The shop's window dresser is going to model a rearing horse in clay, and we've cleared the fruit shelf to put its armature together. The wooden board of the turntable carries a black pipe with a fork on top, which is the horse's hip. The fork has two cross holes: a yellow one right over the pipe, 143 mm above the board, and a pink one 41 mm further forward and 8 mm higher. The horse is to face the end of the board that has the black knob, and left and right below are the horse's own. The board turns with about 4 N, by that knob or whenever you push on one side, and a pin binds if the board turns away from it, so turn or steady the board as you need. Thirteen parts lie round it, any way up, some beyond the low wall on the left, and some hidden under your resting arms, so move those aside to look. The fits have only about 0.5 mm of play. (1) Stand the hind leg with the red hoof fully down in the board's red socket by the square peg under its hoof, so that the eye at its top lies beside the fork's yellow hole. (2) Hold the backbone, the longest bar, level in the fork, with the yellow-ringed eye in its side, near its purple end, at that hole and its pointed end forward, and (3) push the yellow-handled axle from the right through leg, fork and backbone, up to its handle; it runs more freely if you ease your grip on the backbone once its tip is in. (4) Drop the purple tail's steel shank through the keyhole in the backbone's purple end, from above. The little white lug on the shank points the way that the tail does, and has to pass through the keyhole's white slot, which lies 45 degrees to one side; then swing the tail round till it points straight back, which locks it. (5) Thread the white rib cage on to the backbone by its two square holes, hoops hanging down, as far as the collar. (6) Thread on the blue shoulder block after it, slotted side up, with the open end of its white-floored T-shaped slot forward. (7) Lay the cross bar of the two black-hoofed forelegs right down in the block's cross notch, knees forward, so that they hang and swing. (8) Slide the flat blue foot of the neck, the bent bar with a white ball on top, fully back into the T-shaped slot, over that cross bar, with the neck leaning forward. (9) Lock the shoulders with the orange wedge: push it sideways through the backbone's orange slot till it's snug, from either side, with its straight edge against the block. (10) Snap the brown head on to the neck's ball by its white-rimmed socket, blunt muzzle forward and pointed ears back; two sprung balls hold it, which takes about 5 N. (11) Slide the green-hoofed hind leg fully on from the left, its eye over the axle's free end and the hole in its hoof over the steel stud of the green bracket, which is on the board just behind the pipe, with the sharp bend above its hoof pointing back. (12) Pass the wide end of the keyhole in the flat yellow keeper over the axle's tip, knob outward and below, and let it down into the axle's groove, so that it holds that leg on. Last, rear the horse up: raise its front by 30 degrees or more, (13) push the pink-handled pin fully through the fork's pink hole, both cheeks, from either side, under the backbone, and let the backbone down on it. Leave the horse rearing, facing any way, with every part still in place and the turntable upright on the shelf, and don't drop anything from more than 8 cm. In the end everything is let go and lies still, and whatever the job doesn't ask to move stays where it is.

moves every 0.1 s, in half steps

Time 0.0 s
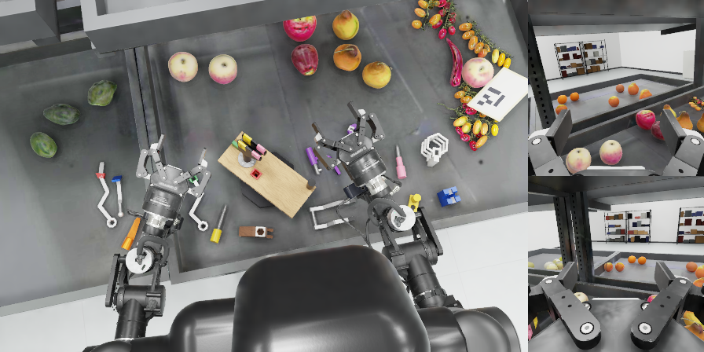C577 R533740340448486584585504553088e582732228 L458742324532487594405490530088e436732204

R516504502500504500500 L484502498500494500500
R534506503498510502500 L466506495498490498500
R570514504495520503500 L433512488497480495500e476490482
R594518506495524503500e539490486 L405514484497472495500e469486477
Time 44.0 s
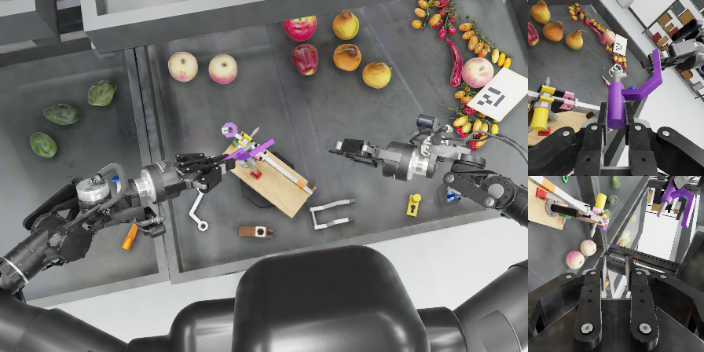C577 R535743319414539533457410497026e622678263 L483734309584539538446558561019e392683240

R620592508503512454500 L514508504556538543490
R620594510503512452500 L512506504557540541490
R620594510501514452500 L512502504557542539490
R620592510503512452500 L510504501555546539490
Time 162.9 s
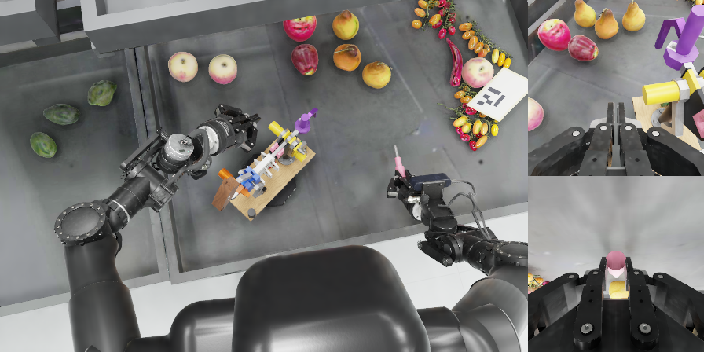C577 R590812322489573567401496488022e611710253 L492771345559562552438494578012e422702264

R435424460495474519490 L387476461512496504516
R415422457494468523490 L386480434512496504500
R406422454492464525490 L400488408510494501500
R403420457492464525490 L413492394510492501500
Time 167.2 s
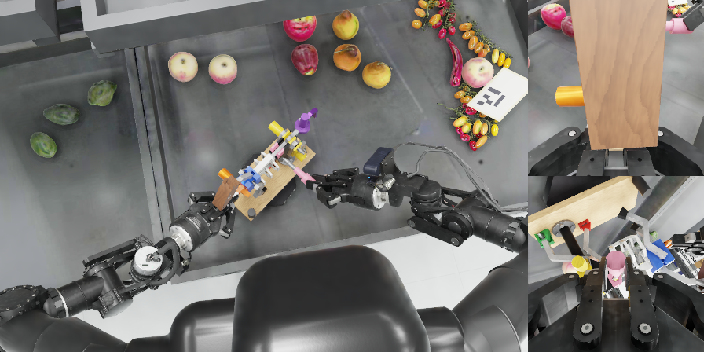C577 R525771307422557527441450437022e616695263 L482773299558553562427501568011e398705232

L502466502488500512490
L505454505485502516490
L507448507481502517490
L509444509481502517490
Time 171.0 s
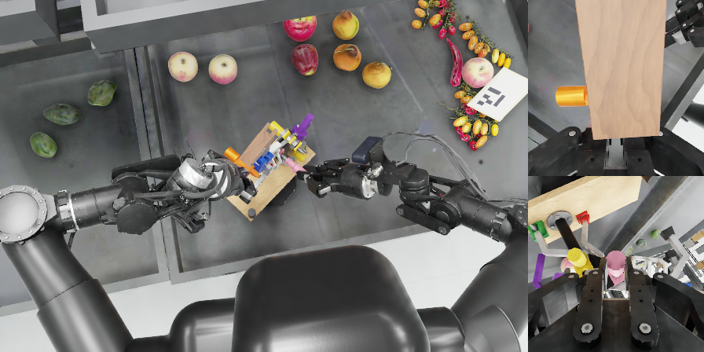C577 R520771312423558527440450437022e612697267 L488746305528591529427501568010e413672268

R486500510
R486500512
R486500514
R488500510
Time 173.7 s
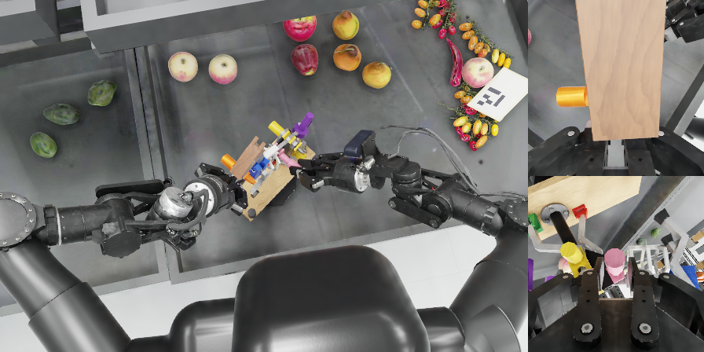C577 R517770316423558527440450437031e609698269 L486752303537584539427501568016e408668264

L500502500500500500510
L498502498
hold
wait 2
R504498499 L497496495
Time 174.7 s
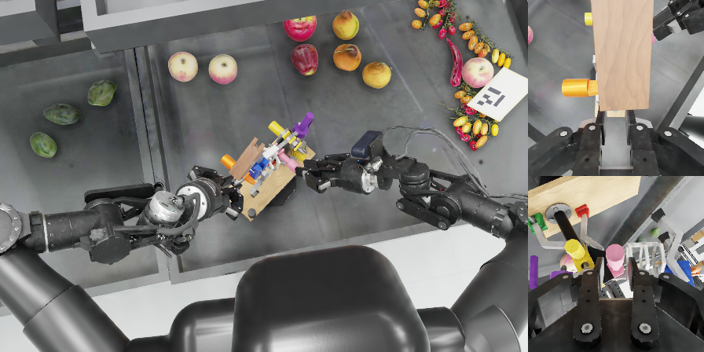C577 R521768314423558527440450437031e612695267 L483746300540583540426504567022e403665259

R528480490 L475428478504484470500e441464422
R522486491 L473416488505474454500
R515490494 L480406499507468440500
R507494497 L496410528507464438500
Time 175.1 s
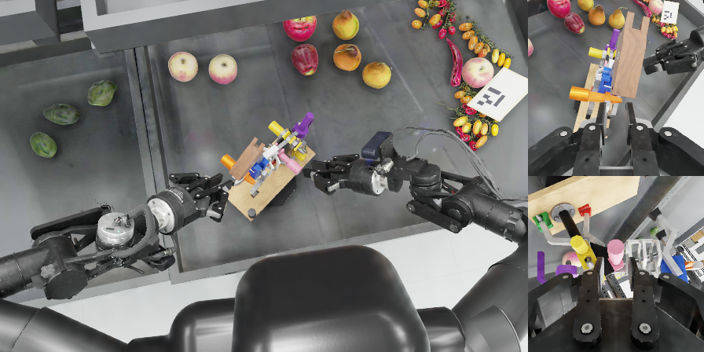C577 R524765313423558527440450437031e615692265 L480728299558562552420530553022e392662242

L512418552505464438500
L538434583506474448500
L555450603504478460500
L566462601502486472500
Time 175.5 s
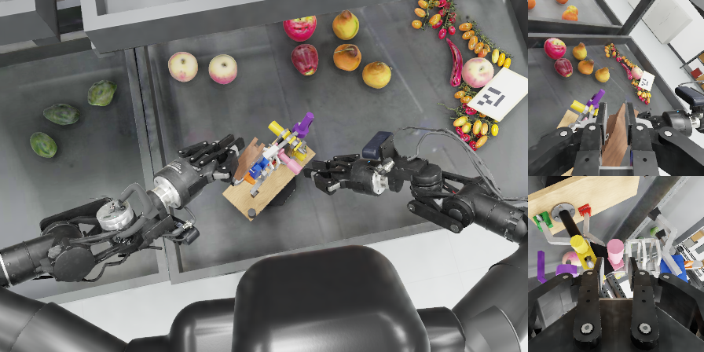C577 R524765313423558527440450437031e616692265 L488715316564539566426555539022e394667246

L563476590502494484500e546544574
L547484568503496490500e535536552
L532494543499498494500
L515498520
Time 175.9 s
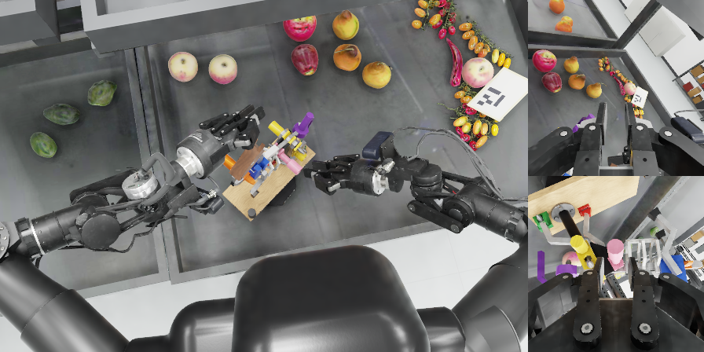C577 R524765313423558527440450437031e616692265 L496713329564534568429560537022e400672257

L507494507
L504496499
hold
L502498500
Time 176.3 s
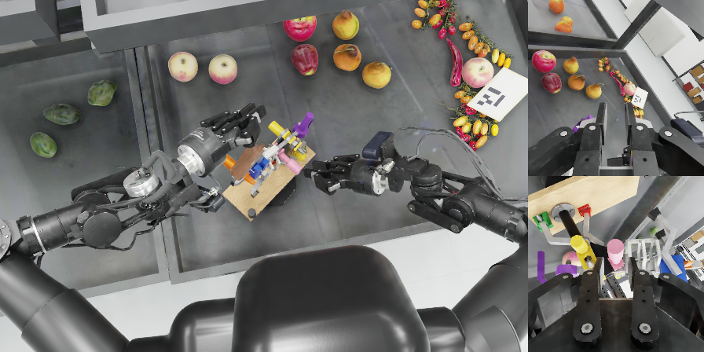C577 R524765313423558527440450437031e616692265 L496713329564534568429560537022e401672257

L502498500
hold
hold
hold
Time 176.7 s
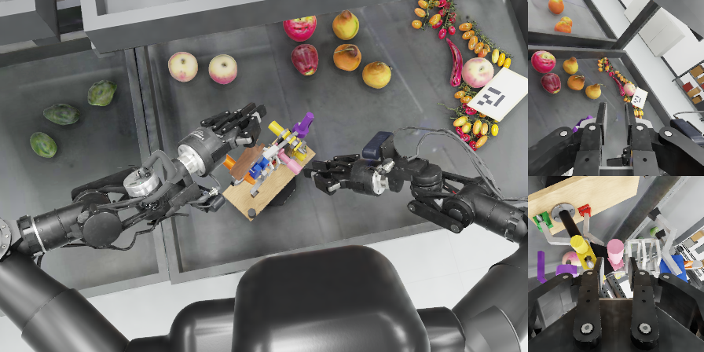C577 R524765313423558527440450437031e616692265 L496712329564534568429560537022e401672257

hold
hold
hold
hold
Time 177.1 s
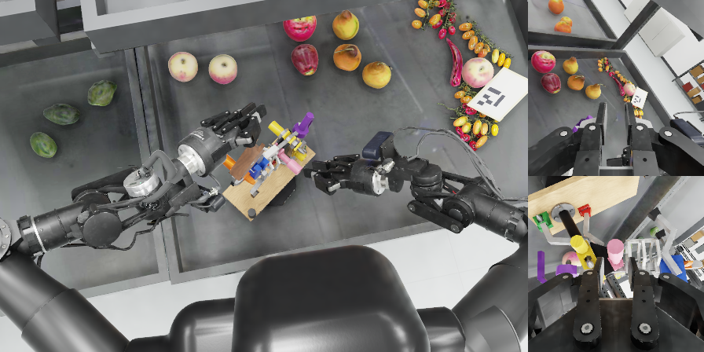C577 R524765313423558527440450437031e616692265 L496712329565534568429560537022e401672257

done
